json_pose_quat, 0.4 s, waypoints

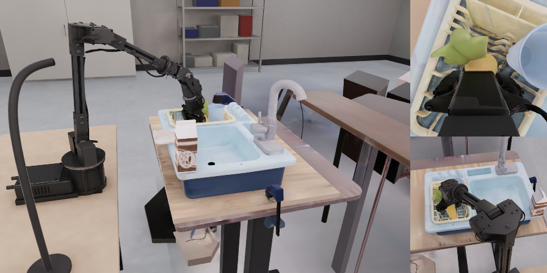R 305 123 26, 19 9 -98, 38 -92 -1, 50. Camera 108 -716 384, 24 88 -42, 97 -26 1
{"arm": {"position": [0.305, 0.123, 0.026], "rotation": [0.025, -0.975, -0.194, -0.103], "gripper": 0.050}}

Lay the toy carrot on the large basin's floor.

{"arm": {"position": [0.304, 0.118, 0.024], "rotation": [0.014, -0.976, -0.196, -0.094], "gripper": 0.051}}
